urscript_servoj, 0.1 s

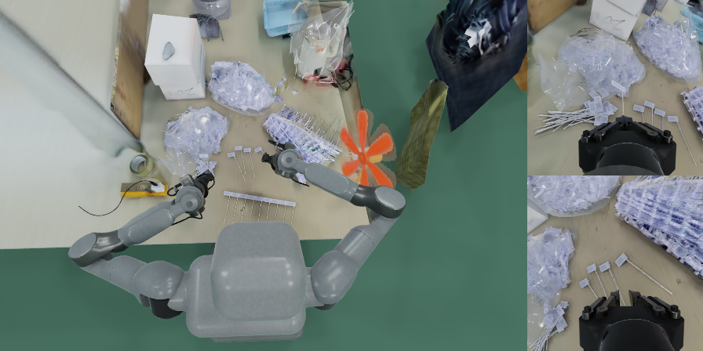R joints 9 42 -55 103 145 -7 55, 553 -70 123, 43 30 -85, -21 -88 -42, 19. L joints 19 -30 30 -127 -116 0 -71, 484 179 174, 69 -5 -72, 30 -89 35, 1. Camera 9 -39 1346, 36 -2 -93, -3 -100 1
servoj([0.1644, 0.7409, -0.9600, 1.7930, 2.5376, -0.1206, 0.9548]) # right
rq_move(200) # right
servoj([0.3370, -0.5236, 0.5201, -2.2187, -2.0242, -0.0018, -1.2326]) # left
rq_move(252) # left

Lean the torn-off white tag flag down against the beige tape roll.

servoj([0.1681, 0.7498, -0.9821, 1.7689, 2.4825, -0.1869, 0.9207]) # right
rq_move(198) # right
servoj([0.3229, -0.4565, 0.4620, -2.1968, -2.1383, -0.0001, -1.2336]) # left
rq_move(255) # left
